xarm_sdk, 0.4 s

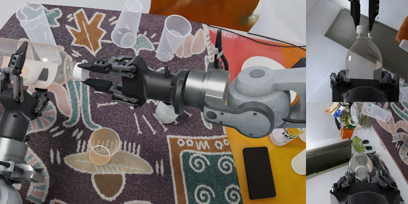R 499 128 306, 41 81 -41, -41 -24 -88, 31. L 562 211 261, 95 -26 16, 2 -47 -88, 81. Camera 153 202 845, 45 -30 -84, -14 -95 27
right.set_servo_cartesian([499.1, 127.5, 305.7, -115.1, 13.6, -33.1])
right.set_gripper_position(299)
left.set_servo_cartesian([562.5, 211.3, 261.1, -79.5, -26.4, -109.8])
left.set_gripper_position(771)

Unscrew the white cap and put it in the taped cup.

right.set_servo_cartesian([494.9, 111.6, 315.1, -115.7, 11.6, -32.3])
right.set_gripper_position(130)
left.set_servo_cartesian([562.1, 206.8, 263.5, -79.1, -26.6, -110.4])
left.set_gripper_position(683)
